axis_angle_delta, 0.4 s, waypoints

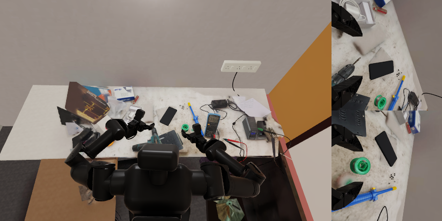R 462 -209 60, 76 28 -59, 35 -94 -1, 79. L 493 92 131, 63 -40 -67, -53 -85 0, 98. Camera -133 -11 1322, 51 -2 -86, 0 -100 2

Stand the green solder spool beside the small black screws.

right position: 2.4 1.0 -3.2; rotation: -0.74 -0.27 0.61 0.2; gripper: 8.0
left position: 0.0 0.0 0.0; gripper: 9.7
